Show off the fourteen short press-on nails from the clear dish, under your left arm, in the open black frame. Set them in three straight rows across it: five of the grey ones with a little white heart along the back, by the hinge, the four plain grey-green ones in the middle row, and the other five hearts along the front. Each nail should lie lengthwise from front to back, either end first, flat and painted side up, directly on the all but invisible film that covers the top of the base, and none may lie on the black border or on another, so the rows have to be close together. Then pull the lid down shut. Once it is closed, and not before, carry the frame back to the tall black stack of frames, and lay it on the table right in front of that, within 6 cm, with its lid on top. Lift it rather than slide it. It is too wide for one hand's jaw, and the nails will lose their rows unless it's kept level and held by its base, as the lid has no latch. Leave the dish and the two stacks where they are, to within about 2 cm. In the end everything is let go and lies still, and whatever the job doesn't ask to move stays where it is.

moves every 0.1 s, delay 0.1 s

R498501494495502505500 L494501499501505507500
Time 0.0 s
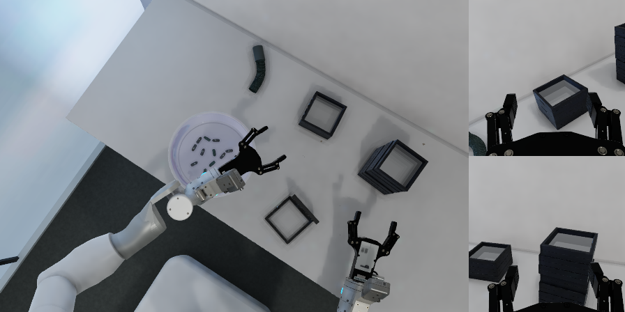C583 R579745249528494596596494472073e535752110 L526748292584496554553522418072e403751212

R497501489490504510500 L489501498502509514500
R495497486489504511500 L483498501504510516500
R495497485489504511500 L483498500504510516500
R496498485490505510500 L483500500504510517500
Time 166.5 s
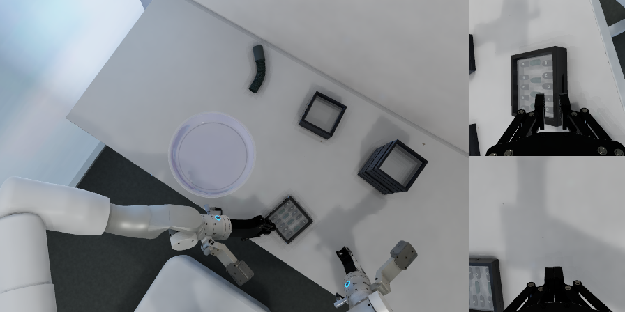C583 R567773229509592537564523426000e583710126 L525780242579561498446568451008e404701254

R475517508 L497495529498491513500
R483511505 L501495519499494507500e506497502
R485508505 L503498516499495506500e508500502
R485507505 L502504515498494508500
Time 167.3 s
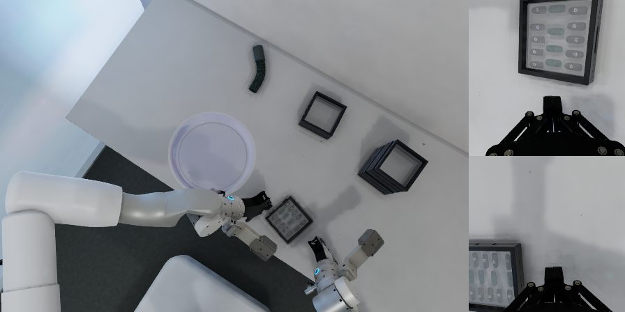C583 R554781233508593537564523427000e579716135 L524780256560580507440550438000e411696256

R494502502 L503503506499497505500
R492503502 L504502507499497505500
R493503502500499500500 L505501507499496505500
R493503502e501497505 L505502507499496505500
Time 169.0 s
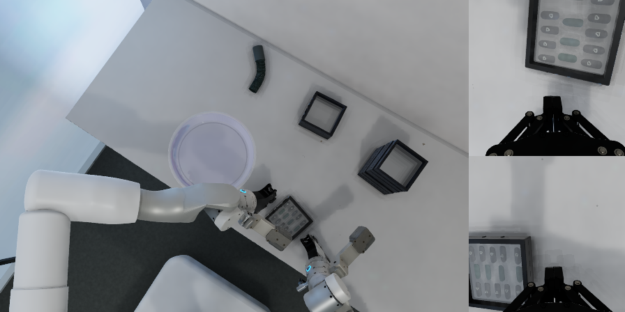C583 R549782235508593537565523427000e579717138 L526782260549587509440541431000e420695257

R491510504 L504513495
R495512503 L503514495
R497511503 L503512495
R497509503 L504510494
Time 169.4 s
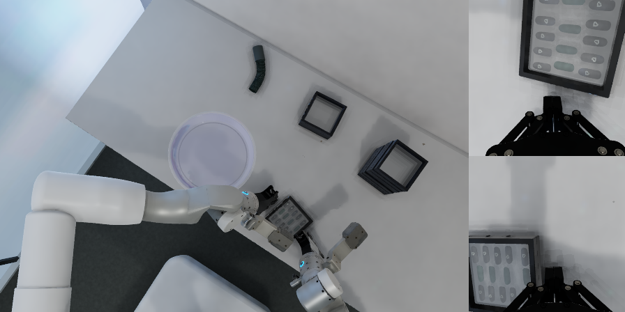C583 R546786237508593537565523428000e577718140 L528786259549587509440541431000e422698256

R497506502 L503506495
R498503502 L502504497
R498502502 L502502498
R498502501 L502502497
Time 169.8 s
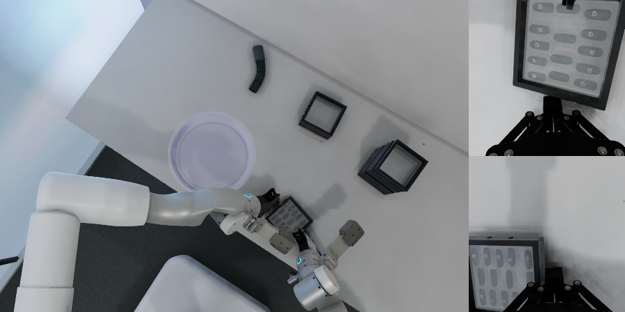C583 R545787238508592537565524428000e576719142 L529788258549587509440541431000e423699256

R498501501e502495504 L502501497
R498501501e502495504 L502501495
R498499500 L502499495
R498497500 L502497495
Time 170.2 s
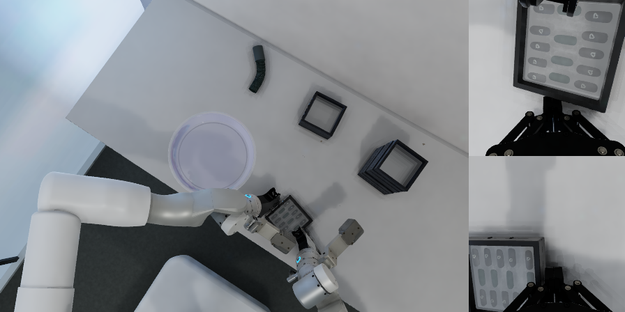C583 R545787239509593537565523427000e576718143 L529788258549587510440541431000e424699256

R498495500 L502495495
R498493501 L502493496
R498494502 L502494496
R498495502 L502497496
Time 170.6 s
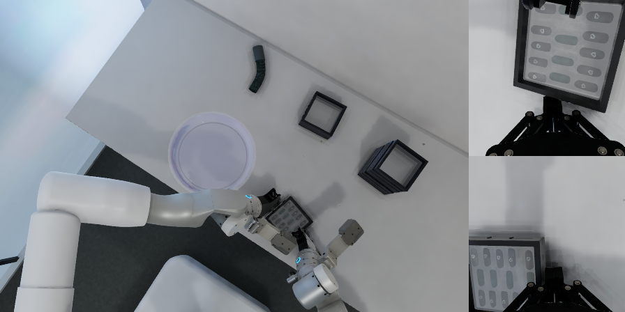C583 R545786238509593536565522427000e577718143 L529787258549587510440541431000e424698256

R498497502 L502499496
R498497502 L502499496
R498497502 L502499496
R498497502 L502499496
R498497502 L501499496
R498498502 L501499496
R498498502 L501499497
R498498502 L501499497
R498498502 L501499497
R498498501 L501500497
R498498501 L502500497
R498498502 L502499497
R498499502 L501499497
R498499501 L501500497
R498499501 L502500497
R500496501 L503497497
R502494501 L505495496
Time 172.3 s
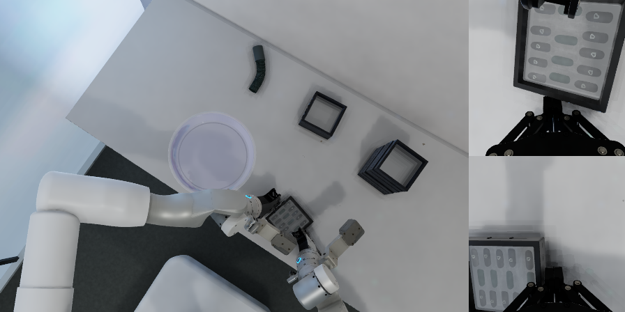C583 R545786238508593536565523427000e577717143 L529786258549587510440541431000e424698256

R507492501501499500500 L509493496
R511492500 L513492495500500500500
R515492501500498500500 L517492495500499500500
R518492501 L520492495500499499500
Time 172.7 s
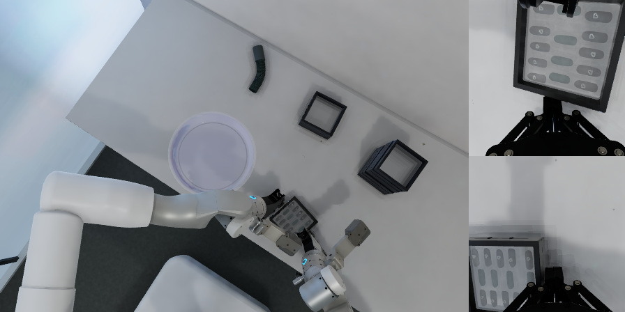C583 R548783238508593537566523428000e578716141 L532784257548587510441541431000e426697256

R522493502501498500500 L524492496500498499500
R525494502 L526493496
R527495503500498500500 L529495497500499499500
R528496505500497500500 L529496498500498500500
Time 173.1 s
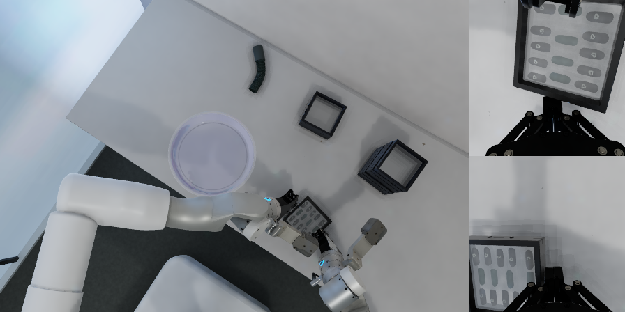C583 R557780239507593537568523431000e580712139 L541781257549587512443542429000e434698255

R530498506500497500500 L530498499500497500500
R531499507 L531499500
R530501508500498500500e498503502 L531501502499498499500
R530502510500497500500e497506504 L530502503499498499500
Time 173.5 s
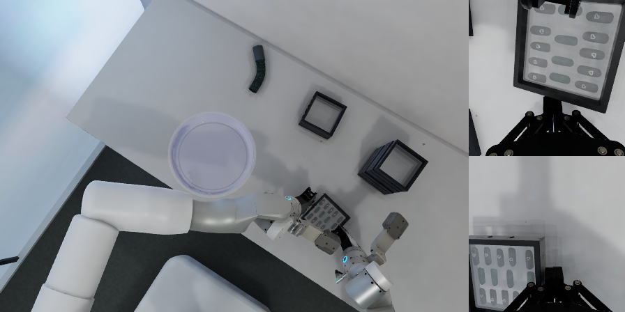C583 R570780241505593537572523434000e582710138 L552781259548587514446542427000e445699251

R526506510 L527504504500498500500
R525507510500499501500 L526505505500498500500
R522507510500498500500 L524506505500498500500
R519507510500498500500 L522507505
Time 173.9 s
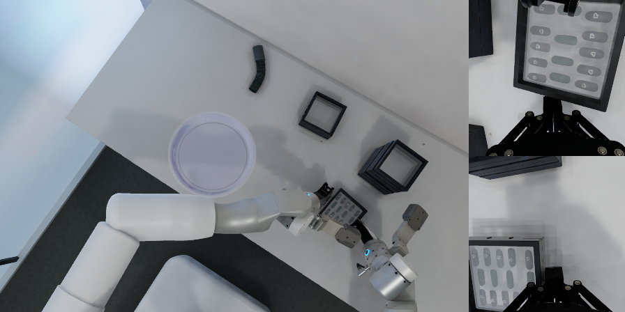C583 R581781245504592538574523436000e580711141 L563782262548586516450542424000e455701246

R515508508 L517508504500499500500
R512508507e495506510 L514508502
R507508505499499500500e495506507 L510508500
R503508503 L507507500500499501500e509510490
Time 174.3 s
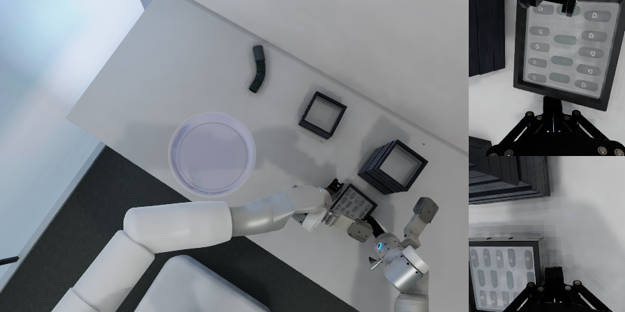C583 R588784249504593538575522438000e579712145 L569785265548586517451542423000e463703241

R500508501 L504508499e505510493
R499509500 L502509496
R497509499 L501507496
R497507499 L502504497
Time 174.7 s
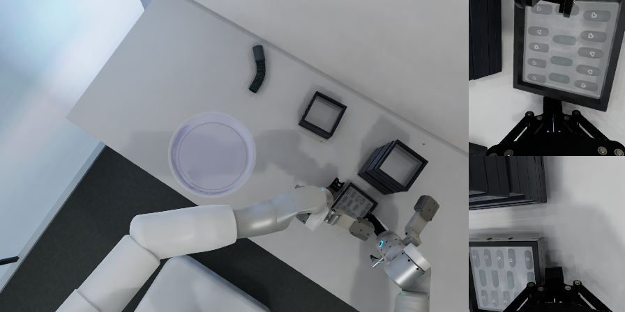C583 R589786249503593538575523438000e578713146 L570788265546587517452541423000e465705238

R498505499 L502503498
R498505499 L501502498
R498505498 L500502498
R498504498 L499502498
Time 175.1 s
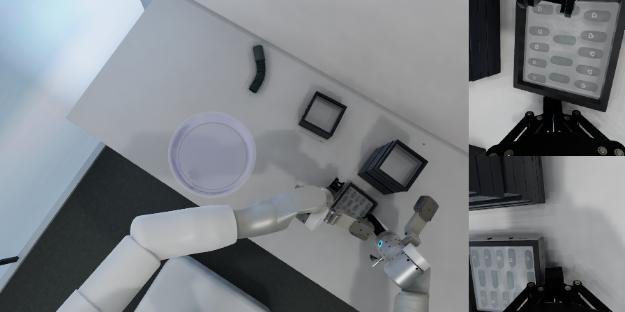C583 R589787249503592538575523438000e578713146 L570788265547587517452541423000e465706238

R499504497 L499502499
R499504497 L498502499
R500504496 L498502500
R500503496 L498502500
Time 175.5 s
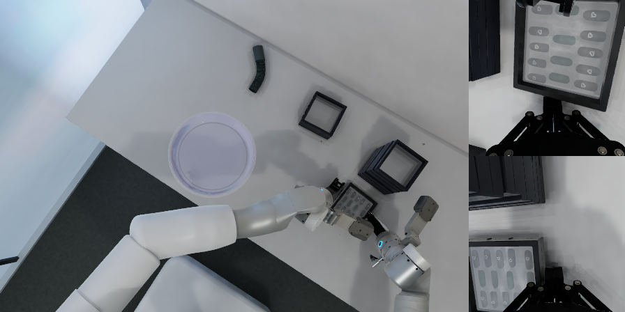C583 R589787249503592538575523438000e578713146 L570788265547587517452542423000e465706238

R502502495 L496501502
R504501494 L495500503
R507496492 L492495507
R510491491 L490489510e487499510
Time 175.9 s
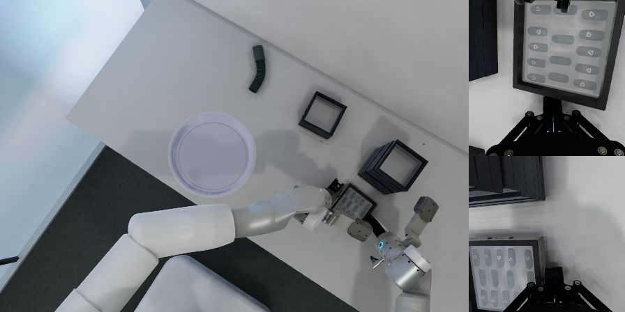C583 R589787248502592538575524439000e579712145 L569788265547587516451541423000e463706239

R512482489500500499540 L488480512501499500540e484495514
R510476488500500499540 L488475507500499500540
R508473485499501499540 L487471505501499500540
R504471484499501499540 L486469502501499500540
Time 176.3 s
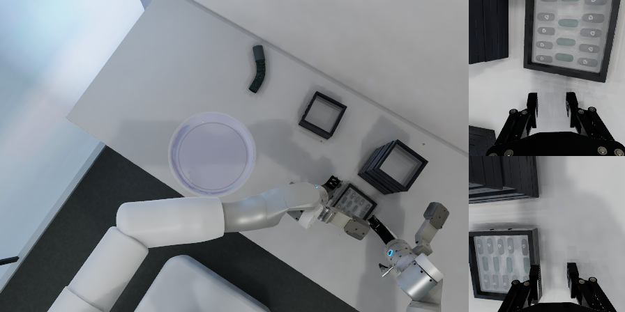C583 R591778245501592538575524439035e581709141 L565780266547587516451541423036e458703244

R502476484500501499531 L487474499500500500530
R500481485500500499518 L488478498501500500516
R502492489499500499505 L492489500
R504498495 L497496503
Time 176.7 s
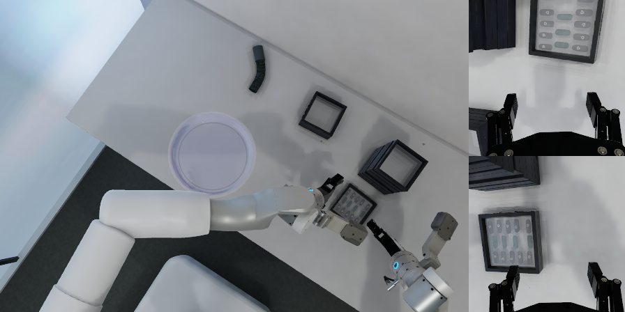C583 R590769240501592539576524439072e584706135 L561770263547587516450541424072e452698248

R504502497 L498500506
R504502497 L498500506
R504502497 L498500506
R504502497 L498500505
R504502497 L498500503
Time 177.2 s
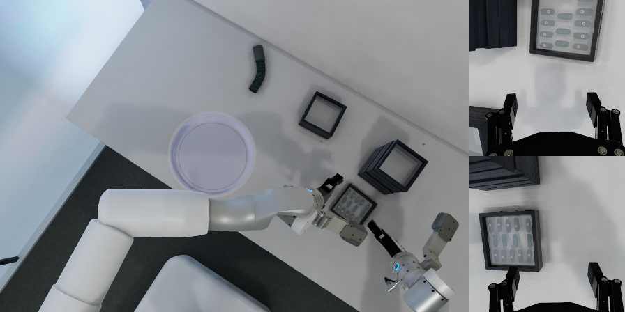C583 R590768239502592538576524439072e584706134 L561770264547587516450541424072e451698249

R503502498 L499500502
R501501498
hold
hold
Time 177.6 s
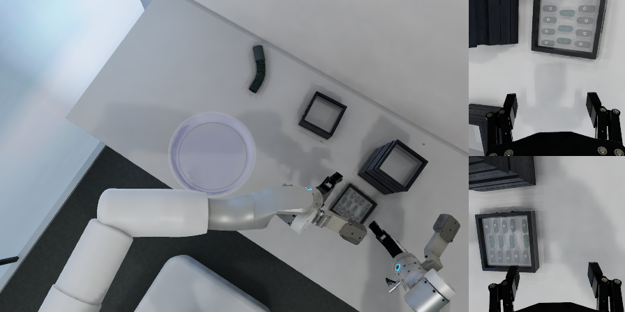C583 R591769239502593538575523439072e584706134 L561770265547587517451542424072e451698249

hold
hold
hold
hold
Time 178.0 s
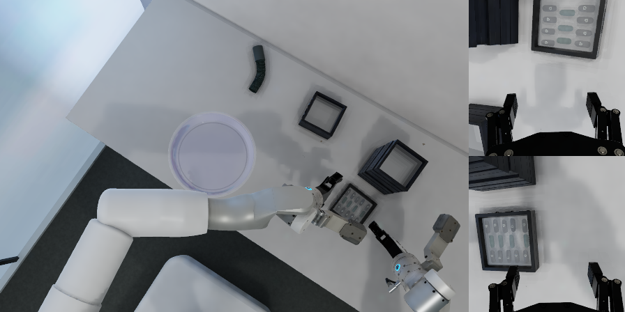C583 R591769239502593538575523439072e584706134 L561770265547587517451542424072e451698249

hold
hold
hold
hold
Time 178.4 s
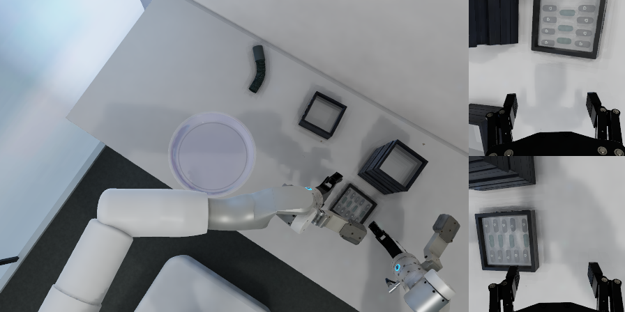C583 R591769239502593538575523439072e584706134 L561770265547587517451542424072e451698249

hold
hold
hold
hold
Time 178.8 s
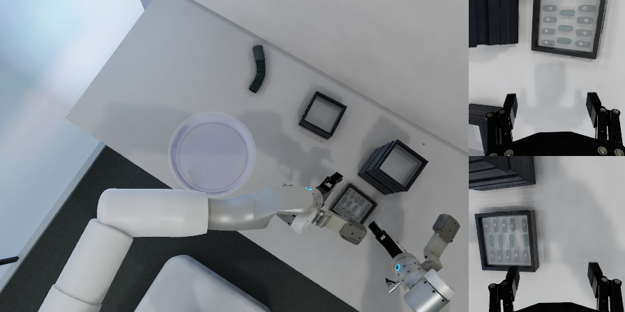C583 R591769239502593538575523439072e584706134 L561770265547587517451542424072e451698249

done
